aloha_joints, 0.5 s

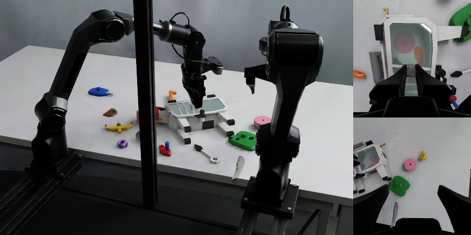R joints 15 62 -41 -1 45 0, 249 -261 181, 47 6 -88, 14 -99 0, 100. L joints -44 121 -95 5 61 5, 313 -31 78, 9 -15 -98, -85 -53 0, 16. Camera -943 -322 740, 84 24 -49, 27 -96 0
[-0.765, 2.104, -1.658, 0.089, 1.062, 0.093, 0.16, 0.268, 1.090, -0.707, -0.012, 0.791, 0.004, 1.00]

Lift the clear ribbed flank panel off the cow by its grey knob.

[-0.756, 2.081, -1.703, 0.084, 1.125, 0.106, 0.00, 0.268, 1.090, -0.707, -0.012, 0.791, 0.004, 1.00]
